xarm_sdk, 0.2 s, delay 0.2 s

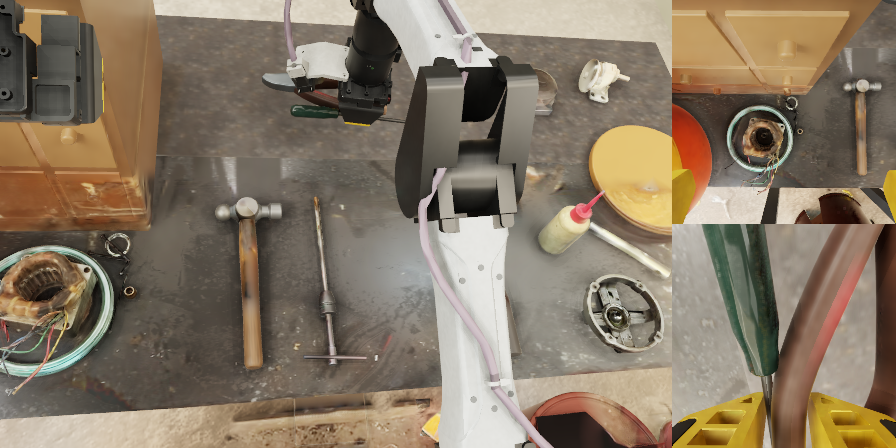R 524 -166 76, 7 -1 -100, 99 -12 7, 20. L 278 159 380, 47 1 -88, 2 -100 0, 94. Camera 1 -4 702, 47 -16 -87, -8 -99 14
right.set_servo_cartesian([523.7, -166.3, 76.0, 176.2, -0.1, 83.4])
right.set_gripper_position(181)
left.set_servo_cartesian([277.6, 158.7, 380.1, -179.8, -28.1, 0.9])
left.set_gripper_position(850)

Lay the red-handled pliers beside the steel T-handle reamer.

right.set_servo_cartesian([524.8, -166.2, 74.1, 176.0, -0.2, 83.4])
right.set_gripper_position(0)
left.set_servo_cartesian([277.6, 158.8, 380.3, -179.8, -28.1, 0.9])
